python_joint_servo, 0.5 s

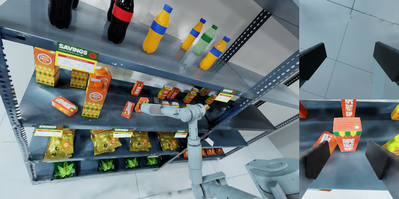R joints 145 -61 -78 -117 18 93 17, 647 -526 88, 66 -22 -72, -32 -95 0, 65. L joints -88 -89 102 -101 14 47 -17, 317 418 -361, 24 3 -97, 0 -100 -3, 88. Base. Head -42 52. Camera 333 -26 614, 42 -66 -62, -52 -74 43
right.servo_j([2.534, -1.071, -1.369, -2.049, 0.309, 1.621, 0.292])
right.gripper.move(0.065)
left.servo_j([-1.538, -1.550, 1.774, -1.764, 0.252, 0.815, -0.300])
left.gripper.move(0.088)
base.move(0.000, 0.000, 0.000)
head.move(-0.738, 0.908)

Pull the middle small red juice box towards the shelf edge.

right.servo_j([2.701, -1.302, -1.619, -2.028, -0.150, 1.873, 0.553])
left.gripper.move(0.087)
base.move(0.000, 0.000, -0.004)
